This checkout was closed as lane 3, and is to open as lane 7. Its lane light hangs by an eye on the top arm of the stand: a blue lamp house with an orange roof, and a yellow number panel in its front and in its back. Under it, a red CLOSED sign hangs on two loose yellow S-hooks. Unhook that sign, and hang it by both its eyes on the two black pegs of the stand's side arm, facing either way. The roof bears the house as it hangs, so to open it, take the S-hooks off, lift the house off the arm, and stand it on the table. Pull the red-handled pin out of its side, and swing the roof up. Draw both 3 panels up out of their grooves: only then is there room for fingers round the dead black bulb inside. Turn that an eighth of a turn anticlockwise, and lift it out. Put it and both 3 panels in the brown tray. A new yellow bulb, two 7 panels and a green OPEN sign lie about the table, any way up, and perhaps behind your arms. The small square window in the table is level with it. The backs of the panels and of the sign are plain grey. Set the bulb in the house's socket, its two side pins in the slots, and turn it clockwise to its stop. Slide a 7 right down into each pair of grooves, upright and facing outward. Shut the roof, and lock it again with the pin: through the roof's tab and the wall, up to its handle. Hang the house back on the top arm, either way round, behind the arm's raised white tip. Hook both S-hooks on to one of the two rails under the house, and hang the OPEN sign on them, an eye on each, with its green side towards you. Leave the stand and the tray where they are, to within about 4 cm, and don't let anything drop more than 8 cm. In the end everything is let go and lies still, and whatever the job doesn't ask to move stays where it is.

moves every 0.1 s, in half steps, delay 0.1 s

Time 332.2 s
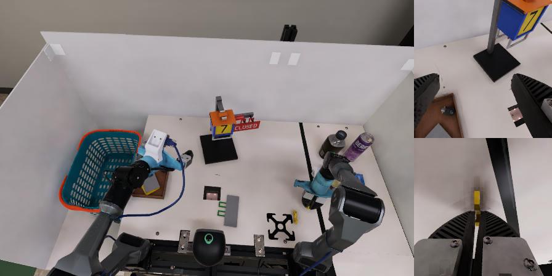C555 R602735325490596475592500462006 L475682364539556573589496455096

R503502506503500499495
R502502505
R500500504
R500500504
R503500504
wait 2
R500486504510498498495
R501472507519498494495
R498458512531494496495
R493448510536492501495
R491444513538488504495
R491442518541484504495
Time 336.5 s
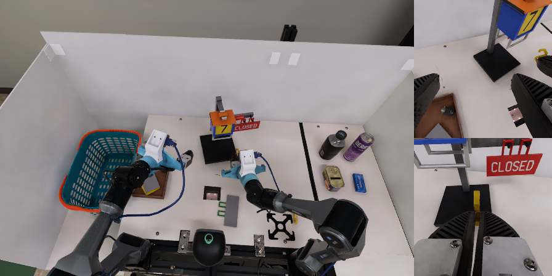C555 R531710370485545588599504515006 L475682364539556573589496455096

R447468506522504500495
R455470508519502503495
R456472506516500504495
R458474507516500504495
R461478505514500503495
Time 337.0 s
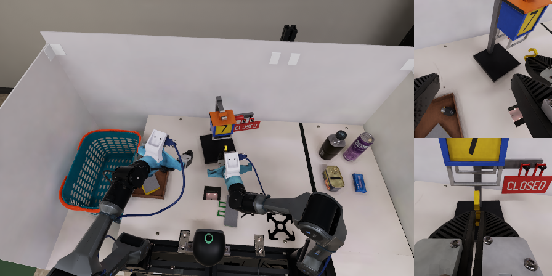C555 R520706372487531594599500513006 L475682364539556573589496455096

R476482512510500503495
R484484517505498503495
R490486519
R492486520
R492490520
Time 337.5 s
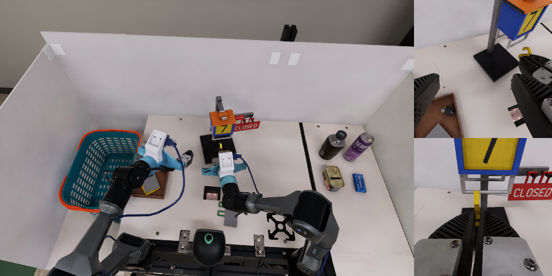C555 R516704374488527596599500513006 L475682364539556573589496455096

R492492520
R491494518
R492494511
R493494505
R494494503
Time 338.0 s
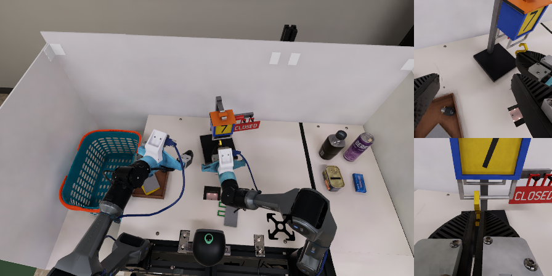C555 R515704377488527596599500512006 L475682364539556573589496455096

R494492503
R494492503
R495494502
R497494501
R500492500
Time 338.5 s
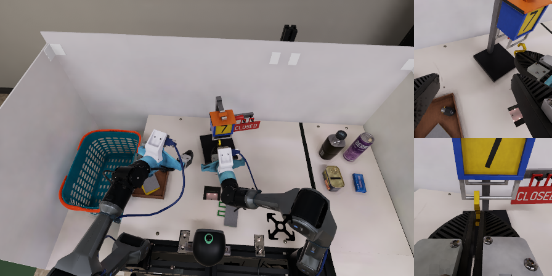C555 R514704378486527595599500514006 L475682364539556573589496455096

R500494500
R500494500
R500496500
hold
hold
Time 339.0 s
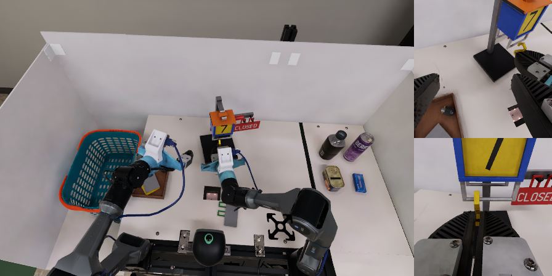C555 R514704378486527595599501514006 L475682364539556573589496455096

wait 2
R499502511
R496502520
R494506529
R494512529
R494518524
